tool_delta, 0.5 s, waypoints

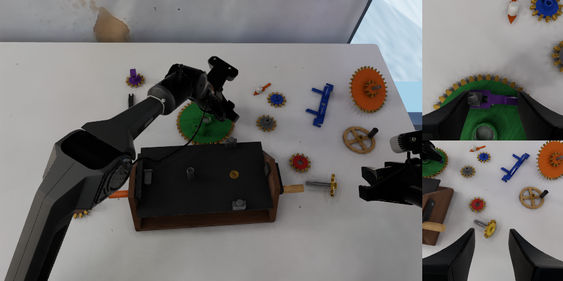R 313 486 239, -15 75 65, 98 0 22, 39. L 36 646 502, 33 87 37, 74 0 -67, 57. Camera 683, 2 85 52, 100 -2 0

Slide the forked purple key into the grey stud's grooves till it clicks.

R500500501500500500501 L499489501499500499491
